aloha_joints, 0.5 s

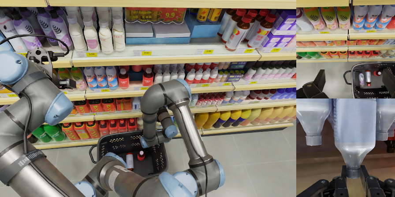R joints -76 -162 -119 98 89 178, 614 -184 -382, 97 24 -6, -24 97 -2, 23. L joints -44 -54 -110 -85 69 41, 376 265 48, 49 0 -87, 0 -100 0, 87. Camera -80 5 619, 55 -12 -82, -11 -99 7
[-0.770, -0.935, -1.915, -1.483, 1.212, 0.719, 0.99, -1.324, -2.834, -2.080, 1.705, 1.555, 3.107, 0.26]

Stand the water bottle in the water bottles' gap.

[-0.770, -0.935, -1.915, -1.483, 1.212, 0.719, 0.99, -1.338, -2.858, -2.018, 1.636, 1.570, 3.115, 0.00]
